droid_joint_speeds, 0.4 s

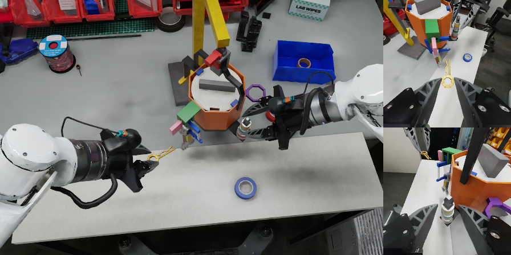R joints 27 -22 -21 -97 63 18 63, 439 -108 188, 14 76 -63, 99 -11 10, 39. L joints -81 -18 61 -121 -88 51 -40, 362 119 203, 29 -57 -77, -88 -48 2, 24. Camera 94 51 899, 44 -4 -90, -8 -100 0

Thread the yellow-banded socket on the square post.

[-0.03, 0.00, -0.01, 0.00, -0.01, -0.03, -0.03, 0.46, 0.00, 0.00, 0.00, 0.00, 0.00, 0.00, 0.00, 1.00]
